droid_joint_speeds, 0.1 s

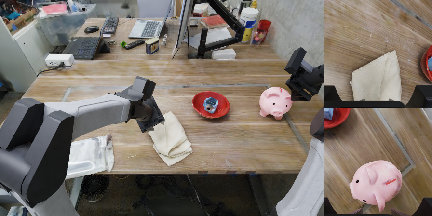R joints -32 129 129 -69 -26 -84, 453 -493 153, 50 20 -84, 75 -58 31, 50. L joints -26 99 65 -19 -2 -49, 368 39 79, 56 -23 -80, 26 -86 43, 41. Camera -73 25 639, 69 0 -72, -1 -100 -1

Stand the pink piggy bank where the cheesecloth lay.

[-0.02, -0.01, -0.03, 0.02, 0.03, -0.09, 0.33, 0.04, -0.03, -0.04, -0.02, 0.04, -0.03, 0.44]
